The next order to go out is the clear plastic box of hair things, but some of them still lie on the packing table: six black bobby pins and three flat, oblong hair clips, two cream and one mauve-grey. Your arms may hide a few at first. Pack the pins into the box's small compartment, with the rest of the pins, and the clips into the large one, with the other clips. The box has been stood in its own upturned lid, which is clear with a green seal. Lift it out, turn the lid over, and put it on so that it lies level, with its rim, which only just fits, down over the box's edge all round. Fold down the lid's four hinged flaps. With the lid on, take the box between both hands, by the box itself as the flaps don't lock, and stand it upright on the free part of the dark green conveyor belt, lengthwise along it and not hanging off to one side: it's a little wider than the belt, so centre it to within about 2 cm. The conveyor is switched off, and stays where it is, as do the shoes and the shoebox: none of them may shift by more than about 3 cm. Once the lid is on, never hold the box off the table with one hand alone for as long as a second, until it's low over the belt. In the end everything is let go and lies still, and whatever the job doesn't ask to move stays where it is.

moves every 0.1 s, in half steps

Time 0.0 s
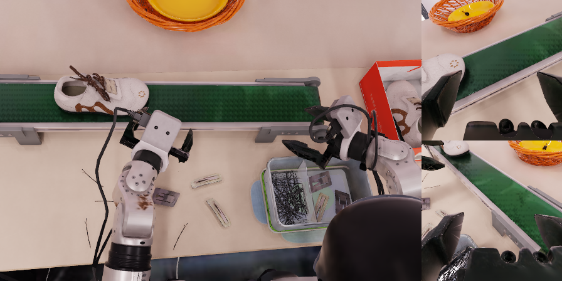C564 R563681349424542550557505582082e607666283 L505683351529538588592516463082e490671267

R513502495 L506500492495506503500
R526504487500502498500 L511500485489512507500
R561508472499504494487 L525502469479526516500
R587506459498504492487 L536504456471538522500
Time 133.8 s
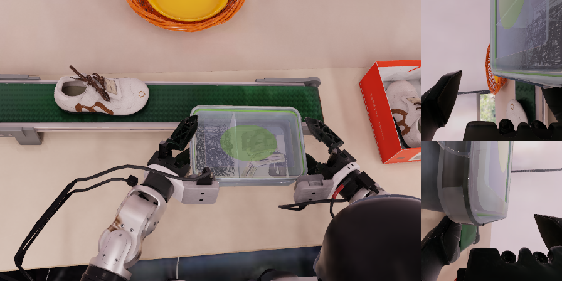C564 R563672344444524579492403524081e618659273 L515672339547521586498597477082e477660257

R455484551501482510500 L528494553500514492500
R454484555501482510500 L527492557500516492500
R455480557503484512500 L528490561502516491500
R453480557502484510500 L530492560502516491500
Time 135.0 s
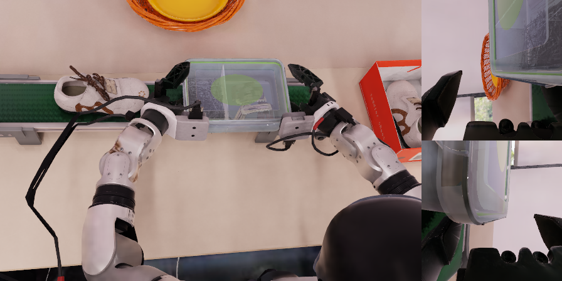C564 R560679373443527578492404527081e604657296 L512679367547525585498596473082e485659285

R450482505507484513500 L547488513508514492500
R448486499505484511500 L550490508508516492500
R447484493504484509500 L550490504506516492500
R448486491504484509500 L551492499506516492500
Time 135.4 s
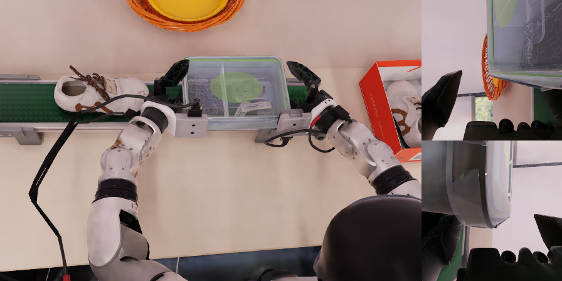C564 R560680376443525578493404525081e601657298 L512681369546523586498597475082e487658288

R447488487504484509500 L551492497504516493500
R447492487504482509500 L551496497504516493500
R445488485502482510500 L551492497504516493500
R445484485502482508500 L551488497504516493500
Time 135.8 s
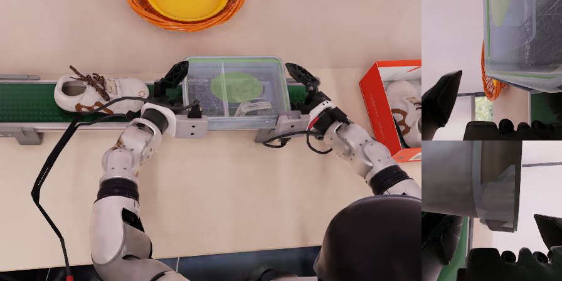C564 R560682376443524579493403524081e600657298 L512682370546523586498597475082e487659288

R444478483502482508500 L550484495504516493500
R444478483502482508500 L552482495504516493500
R442478484502482510500 L555482496504516493500
R444478483502482510500 L555482496504518493500
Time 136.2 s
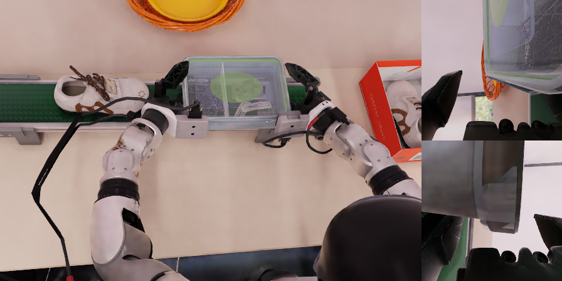C564 R560682376443524579492403524081e600657298 L512682370546523586498597475082e487659288

R444478483502482510500 L552482495504518493500
R444478483501482510500 L552482495504518493500
R442478484501482510500 L552482495504516491500
R444478483501482510500 L552482495504516491500
R444478483502482510500 L552482495504516491500
R444478483502482510500 L554482494504518491500
R444478483502482510500 L554482494504518491500
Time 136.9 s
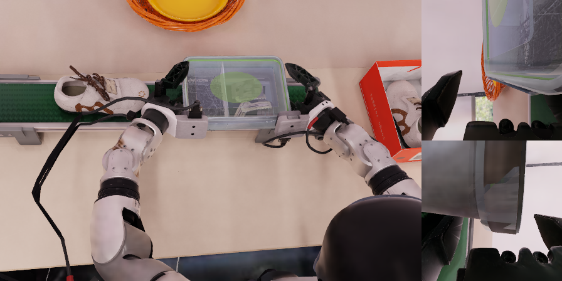C564 R560682376443524579492403524081e600657298 L512683370546523586498597476082e488659288

R457478484501482510500 L540482494504516491500
R472478487501482510500 L525482494504516493500
R495476489501482510500 L502482493502516493500
R517476494502486510500 L482482494502514493500
